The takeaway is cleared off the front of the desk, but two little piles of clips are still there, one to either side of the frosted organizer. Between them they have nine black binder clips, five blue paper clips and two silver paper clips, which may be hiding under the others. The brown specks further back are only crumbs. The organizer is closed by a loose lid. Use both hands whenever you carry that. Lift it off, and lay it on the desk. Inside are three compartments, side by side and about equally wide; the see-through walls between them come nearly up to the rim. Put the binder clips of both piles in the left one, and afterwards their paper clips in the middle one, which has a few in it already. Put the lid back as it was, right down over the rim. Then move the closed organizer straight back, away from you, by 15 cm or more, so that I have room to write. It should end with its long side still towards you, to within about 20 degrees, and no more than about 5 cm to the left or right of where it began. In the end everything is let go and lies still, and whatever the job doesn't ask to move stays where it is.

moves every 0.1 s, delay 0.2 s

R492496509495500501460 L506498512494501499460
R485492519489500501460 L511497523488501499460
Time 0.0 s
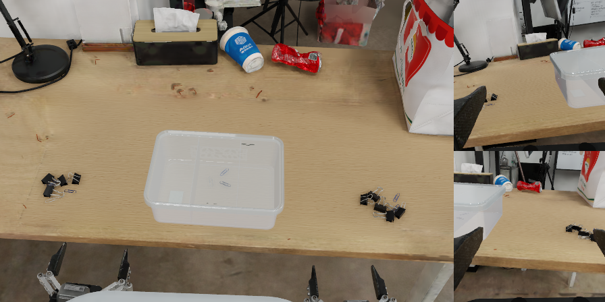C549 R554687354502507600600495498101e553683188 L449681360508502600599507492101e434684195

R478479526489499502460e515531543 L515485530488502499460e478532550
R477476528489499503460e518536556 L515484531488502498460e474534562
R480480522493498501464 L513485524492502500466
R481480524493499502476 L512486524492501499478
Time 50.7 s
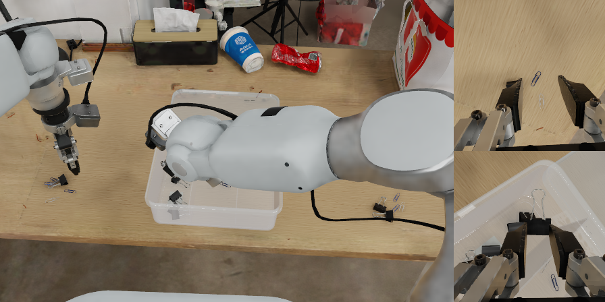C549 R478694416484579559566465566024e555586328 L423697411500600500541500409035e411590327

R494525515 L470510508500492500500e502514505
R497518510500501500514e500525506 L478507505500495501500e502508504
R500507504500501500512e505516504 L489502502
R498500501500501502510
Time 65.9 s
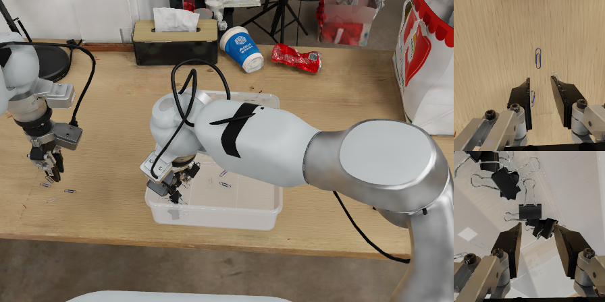C549 R476704414489590541418469547034e553604333 L415702409500600501493501400020e404595326

R498500499
R500486494
R502472489
R503466490e519489497
R511468491500500499500e523493497
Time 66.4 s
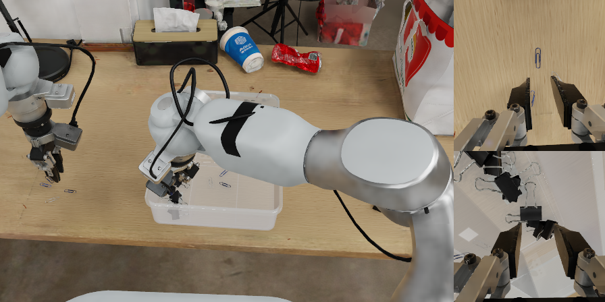C549 R476702412489591541417469547034e554603333 L415703409500600500493500400020e404595326

R516471488499499499500
R518472491499499498500
R525483495
R532493498499500498500e528502496 Le505496502
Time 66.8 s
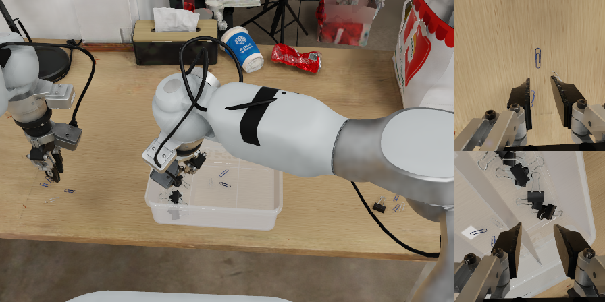C549 R481690407491591540417471547034e562598331 L415703409500600500493500400020e404595326

R540499499498500497500e531507496 Le506496502
R535500498 L500498502
R536501498498499498500 L502498502
R538500499498499497500 L502499501
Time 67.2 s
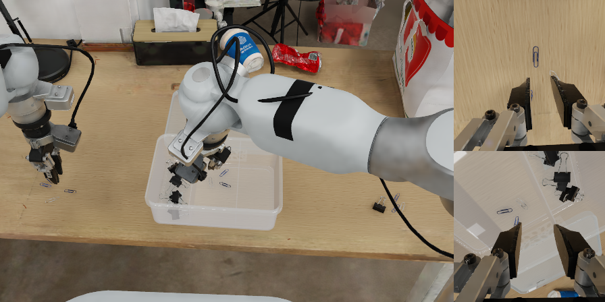C549 R494686406493592538416474547034e571597329 L415703409500600500493500400020e405594326

R539500500
R540500500499500498500e526503491
R539500499498500497500
R536500499
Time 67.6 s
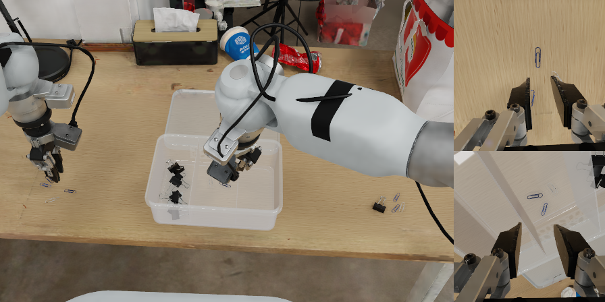C549 R508687405496593536414478547034e581596326 L415703409500600500493500400020e406594326

R537500499499500498500
R540500500499500497500
R539500499498500497500
R539500499498500497500 Le505497502
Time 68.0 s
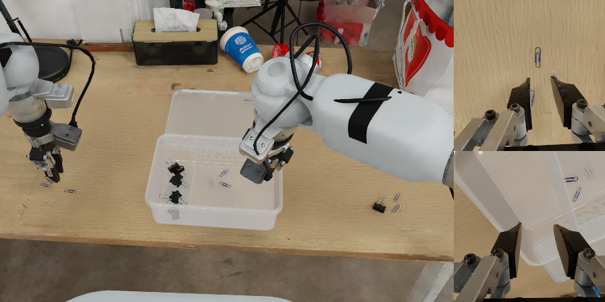C549 R523687404498594534414482547034e590597321 L415703409500600500493500400020e406594326

R540500500499500497500 Le506496502
R539503500499500497500 L498500499
R539506499498500497500
R538507499498500497500
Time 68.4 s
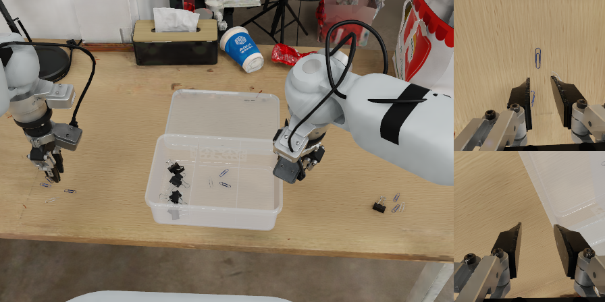C549 R538687404501595531413486546034e597596317 L415703409500600500492500400020e407593327

R539508500
R539509500499501498500
R539511499498500497500
R537512500498500497500
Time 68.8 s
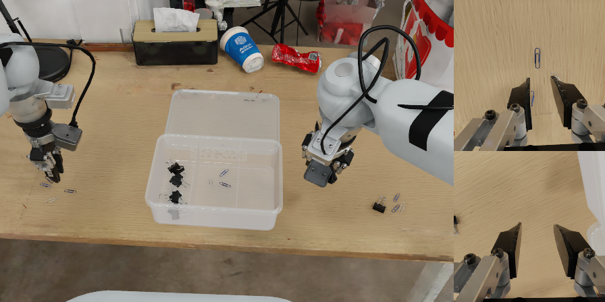C549 R552690403504596529412490546034e603597313 L415703409500600500493500400020e407593326

R539513499
R539513499498501498500
R539513499498500497500
R534511500
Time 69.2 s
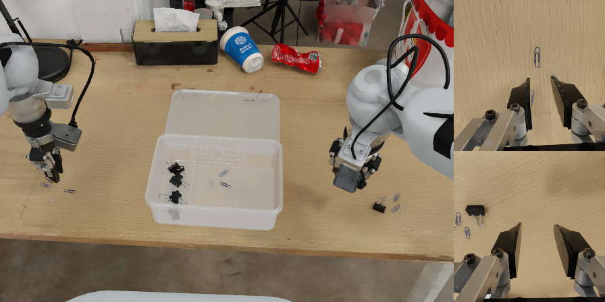C549 R566694402507596527411494546034e608599310 L415703409500600500493500400020e407593326

R530510498499501498500e510510493
R524508498e507509496
R517507499499500499500 Le505497502
R515505500 Le506497502
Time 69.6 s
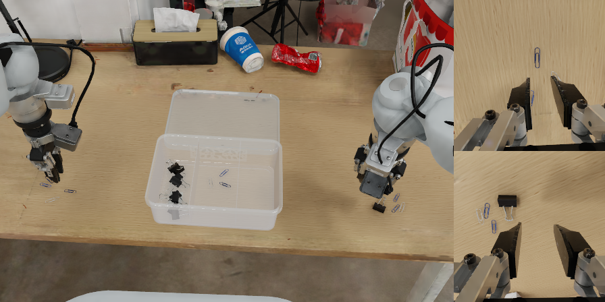C549 R579698401510596525411497545034e611601307 L415703409500600500493500400020e407592326

R514505500 L498500500
R513504499499501499500
R511504499
R510504499
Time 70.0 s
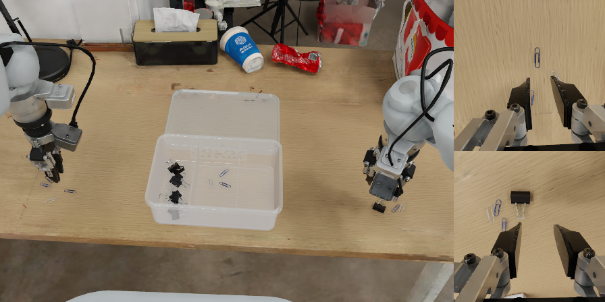C549 R583699401511596525411498545034e613603306 L415703409500600500492500400020e408592327

R510504499
R511504499
R508503499
R506502499
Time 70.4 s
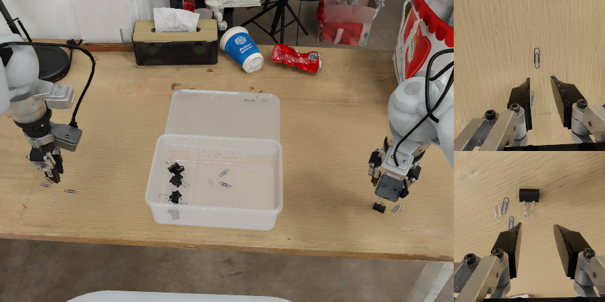C549 R586700401511596524411499545034e613603305 L415703409500600500493500400020e408592327

R503501499
R503501499
R503501499
R503501499
R502501500
hold
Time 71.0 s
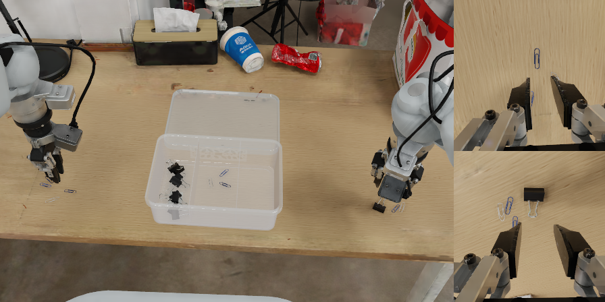C549 R587701401511596524411499546034e614603305 L415703409500600500493500400020e408592327

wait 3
R499509496497500501500
R498518493494501502500
R497523493494501502500
R498523496495501502500
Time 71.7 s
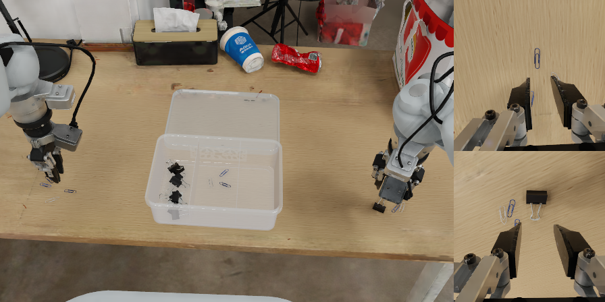C549 R588703400510597522411499546034e613604305 L415703409500600500493500400020e408592327

R498519497497500501500
R499516499
R499511500
R499508500
